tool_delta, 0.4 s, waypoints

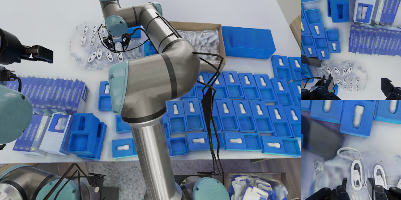R -159 760 678, 0 100 0, -97 0 -22, 40. L -332 433 346, -1 89 45, -100 -2 0, 88. Camera 849, 1 90 44, 100 -1 0

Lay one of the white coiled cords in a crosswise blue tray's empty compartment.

R501502547500500498501
